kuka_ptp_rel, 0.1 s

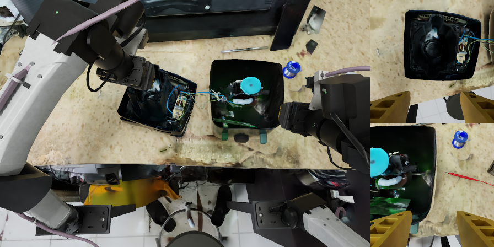R joints 17 57 64 -64 12 19, 242 -281 232, 57 -4 -82, -9 -100 -1, 49. L joints -32 109 120 -88 0 -16, 332 112 243, 21 -12 -97, -27 -96 6, 54. Camera 56 1 735, 31 -2 -95, -2 -100 1

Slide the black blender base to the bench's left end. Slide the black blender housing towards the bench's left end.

R: PTP_REL {A1 0.69, A2 -0.09, A3 -1.64, A4 1.62, A5 0.94, A6 0.78}
R: GRIP(48.5)
L: PTP_REL {A1 -0.63, A2 1.73, A3 -0.37, A4 1.65, A5 0.49, A6 0.26}
L: GRIP(53.9)
